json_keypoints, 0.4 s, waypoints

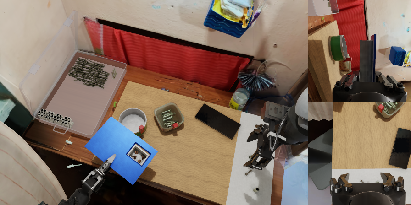R 288 -301 183, 9 15 -99, 84 -54 -1, 79. L 389 80 147, 61 -79 5, -14 -4 99, 34. Camera 123 27 896, 49 -14 -86, -27 -96 0
{"right": {"points": [277.7, -318.0, 301.0, 246.5, -273.6, 183.0, 330.0, -327.4, 182.5]}, "left": {"points": [316.5, 174.8, 140.9, 385.4, 78.4, 174.0, 393.2, 80.7, 120.8]}}

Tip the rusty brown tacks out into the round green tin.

{"right": {"points": [277.9, -317.9, 301.1, 246.2, -273.3, 183.1, 330.6, -327.6, 182.6]}, "left": {"points": [382.4, 158.0, 166.0, 437.3, 52.5, 184.6, 447.3, 56.6, 167.7]}}
